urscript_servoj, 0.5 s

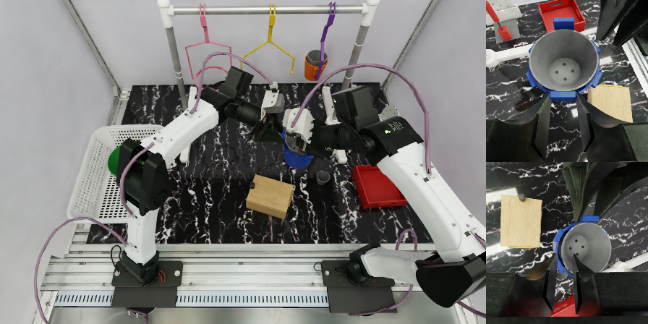R joints 23 73 80 -56 -25 -50, 272 -132 265, 38 62 -68, 92 -23 31, 19. L joints -34 118 109 -37 62 43, 342 -88 224, -23 -91 -34, -97 25 -1, 30. Camera -119 10 850, 51 2 -86, 0 -100 -2
servoj([0.4073, 1.2799, 1.3923, -0.9731, -0.4333, -0.8784]) # right
rq_move(199) # right
servoj([-0.5887, 2.0671, 1.8983, -0.6456, 1.0897, 0.7581]) # left
rq_move(165) # left

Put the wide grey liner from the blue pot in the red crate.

servoj([0.4116, 1.2739, 1.3245, -0.9163, -0.4185, -0.8847]) # right
servoj([-0.5888, 2.0646, 1.8972, -0.6455, 1.0898, 0.7580]) # left
rq_move(255) # left
